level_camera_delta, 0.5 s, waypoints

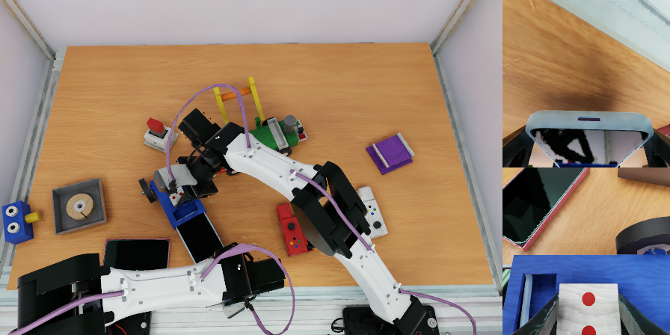R -167 806 277, -63 69 -35, -50 -2 87, 36. L -75 822 123, -22 91 35, -86 0 -52, 75. Camera 863, 1 92 40, 100 -1 0

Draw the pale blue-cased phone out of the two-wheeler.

R496504500499495501490 L512500484498499498490
